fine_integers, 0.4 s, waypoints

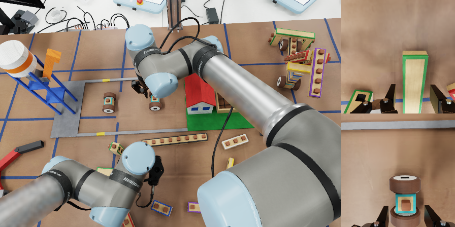R 612 86 75, 0 0 -100, 3 -100 0, 48. L 320 188 32, 4 34 -94, -99 10 0, 48. Camera 192 -19 828, 41 5 -91, 0 -100 -5
61183,8586,7465,-31383,-416,36,4777,32044,18769,3163,-19176,21218,3344,4755

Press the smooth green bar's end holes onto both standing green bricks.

61186,8581,7481,-31381,-410,25,4834,31964,19360,1830,-19186,21231,3416,4752
